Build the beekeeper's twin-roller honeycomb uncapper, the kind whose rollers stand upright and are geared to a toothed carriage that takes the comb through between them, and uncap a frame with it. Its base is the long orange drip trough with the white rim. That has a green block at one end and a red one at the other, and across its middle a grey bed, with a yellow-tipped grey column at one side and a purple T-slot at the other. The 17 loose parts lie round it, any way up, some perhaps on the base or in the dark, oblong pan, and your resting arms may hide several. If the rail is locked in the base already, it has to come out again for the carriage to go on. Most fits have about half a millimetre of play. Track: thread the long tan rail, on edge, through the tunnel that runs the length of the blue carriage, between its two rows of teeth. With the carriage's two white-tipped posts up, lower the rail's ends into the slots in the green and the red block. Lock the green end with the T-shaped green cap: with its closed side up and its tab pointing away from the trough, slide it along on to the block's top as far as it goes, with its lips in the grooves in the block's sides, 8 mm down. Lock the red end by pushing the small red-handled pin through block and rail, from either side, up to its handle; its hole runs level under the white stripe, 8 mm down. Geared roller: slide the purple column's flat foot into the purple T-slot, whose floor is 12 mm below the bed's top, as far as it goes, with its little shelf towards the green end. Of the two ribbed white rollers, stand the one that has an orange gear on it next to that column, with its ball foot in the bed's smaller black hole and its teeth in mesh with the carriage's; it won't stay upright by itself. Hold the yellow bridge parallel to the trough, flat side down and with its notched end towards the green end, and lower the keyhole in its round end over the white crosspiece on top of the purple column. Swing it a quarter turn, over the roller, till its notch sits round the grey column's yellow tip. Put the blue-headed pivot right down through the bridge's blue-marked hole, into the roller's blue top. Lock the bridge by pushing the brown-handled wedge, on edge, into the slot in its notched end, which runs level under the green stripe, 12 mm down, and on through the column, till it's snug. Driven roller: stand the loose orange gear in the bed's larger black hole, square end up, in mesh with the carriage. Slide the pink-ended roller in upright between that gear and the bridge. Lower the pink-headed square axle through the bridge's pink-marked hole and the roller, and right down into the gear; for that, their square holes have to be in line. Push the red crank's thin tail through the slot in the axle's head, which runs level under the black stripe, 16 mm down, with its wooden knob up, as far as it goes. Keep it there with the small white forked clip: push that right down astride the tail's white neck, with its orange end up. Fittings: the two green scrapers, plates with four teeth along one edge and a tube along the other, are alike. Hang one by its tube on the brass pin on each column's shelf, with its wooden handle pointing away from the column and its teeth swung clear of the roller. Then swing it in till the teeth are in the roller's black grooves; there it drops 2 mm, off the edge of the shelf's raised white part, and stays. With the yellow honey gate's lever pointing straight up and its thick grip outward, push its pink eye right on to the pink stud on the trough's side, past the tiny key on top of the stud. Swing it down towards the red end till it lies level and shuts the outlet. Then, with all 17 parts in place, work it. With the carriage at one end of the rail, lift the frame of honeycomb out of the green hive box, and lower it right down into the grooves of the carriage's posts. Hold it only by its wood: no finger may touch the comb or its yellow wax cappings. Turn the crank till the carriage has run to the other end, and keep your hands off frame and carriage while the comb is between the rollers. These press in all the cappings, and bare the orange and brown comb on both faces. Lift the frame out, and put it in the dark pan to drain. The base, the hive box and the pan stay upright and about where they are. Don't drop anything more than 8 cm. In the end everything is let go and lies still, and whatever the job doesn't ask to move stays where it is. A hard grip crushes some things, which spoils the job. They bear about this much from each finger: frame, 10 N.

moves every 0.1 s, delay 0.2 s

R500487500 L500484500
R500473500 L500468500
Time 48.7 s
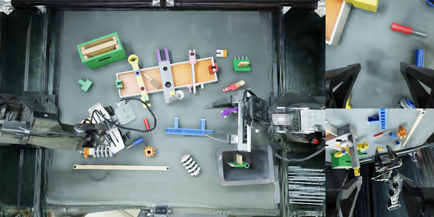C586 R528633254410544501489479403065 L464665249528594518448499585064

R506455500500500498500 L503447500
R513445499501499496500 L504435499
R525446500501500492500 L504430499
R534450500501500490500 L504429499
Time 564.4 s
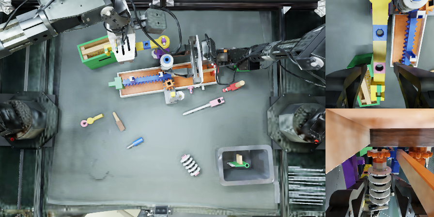C586 R499654300401498488512498401041 L472638305506600504485497599042

R501503500 L501511500
R501503499 L502509499
R501503500 L501509499
R500503499 L501508499
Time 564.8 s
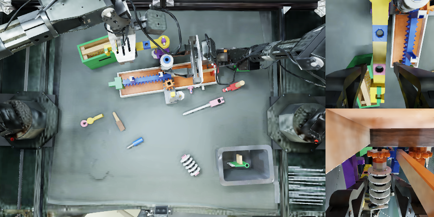C586 R499654300401498488512498401041 L472639305506600504485497599042

R501503499 L501508500
R501503500 L500508499
R501503500 L501507499
R501503500 L501507500
R501502499 L501507500
R500503499 L501507500
R500503499 L501507499
R501502500 L501507499
R501503500 L501505500
R500503499 L501504499
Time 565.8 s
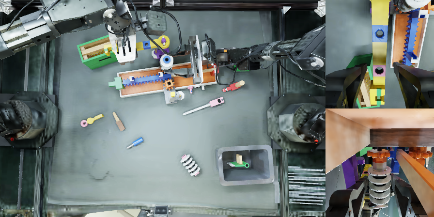C586 R499654300401498488512498401041 L472640305505600504485497599042

R501503499 L501504499
R501503499 L501503499
R501503499 L501504500
R501503499 L501504500
R501503500 L501503499
R501503500 L501504499
R501503499 L501503500
R500503499 L501503499
R501503499 L501504500
R501503499 L501503500
R501503500 L501504499
R501503500 L501503499
R501503500 L501504499
R501503499 L501504500
R501502499 L501504499
R500503499 L501504499
R500503499 L501504499
R501503499 L501504499
R501503499 L501504499
R501503499 L501504499
R501503499 L501504499
R501503499 L501504499
R501502500 L501504499
R501503499 L501504499
R501503499 L501504499
R501503499 L501504499
R501503500 L501504499
R501503499 L501504499
R501503499 L501502499
R501503499 L500502499
R500503499
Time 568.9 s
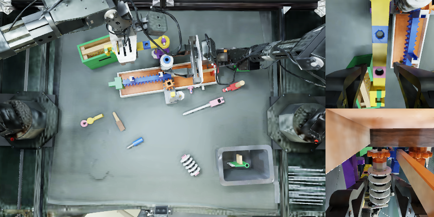C586 R499654300401498488512498401041 L472641305505600503485497599042

R501503499
R501503499
R501503499 L500500500500501500460
R501503499 L500500500500501500460
R501503499 L500500500500500500473
R501503499 L500500500500500500482
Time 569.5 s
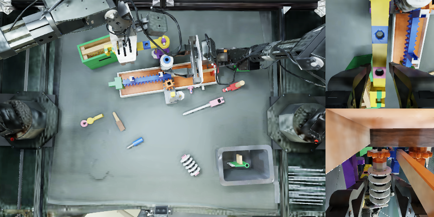C586 R499654300401498488512498401041 L472641305505600503485497599020

R501503499 L500500500500500500481
R501503500 L500500500500500500481
R501503499
R501503499
R500503499
R501503500
R501503499
R501503499
R501503500
R501503499
R501503500 L501498500500500502507
R501503499 L500496500499500503500
R501503499 L501493500499500504500
R501503499 L501493500499500504500
